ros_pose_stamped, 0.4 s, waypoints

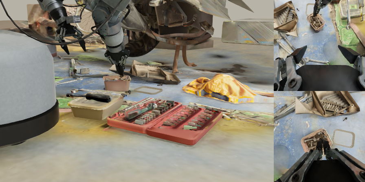R 394 60 63, 40 30 -87, 60 -80 0, 5. L 281 213 141, 20 -46 -87, -91 -41 0, 100. Camera -250 -919 313, 57 78 -26, 81 -59 0
right_pose: {position: {x: 0.3936, y: 0.0598, z: 0.0627}, orientation: {x: -0.917, y: -0.304, z: -0.243, w: 0.083}}
right_gripper: {position: 0.0048}
left_pose: {position: {x: 0.2812, y: 0.2128, z: 0.1406}, orientation: {x: 0.813, y: -0.522, z: 0.217, w: 0.141}}
left_gripper: {position: 0.1003}

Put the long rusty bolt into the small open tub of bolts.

right_pose: {position: {x: 0.3943, y: 0.0627, z: 0.0558}, orientation: {x: -0.917, y: -0.306, z: -0.244, w: 0.083}}
right_gripper: {position: 0.0000}
left_pose: {position: {x: 0.2811, y: 0.2128, z: 0.1405}, orientation: {x: 0.812, y: -0.522, z: 0.217, w: 0.142}}
left_gripper: {position: 0.1011}
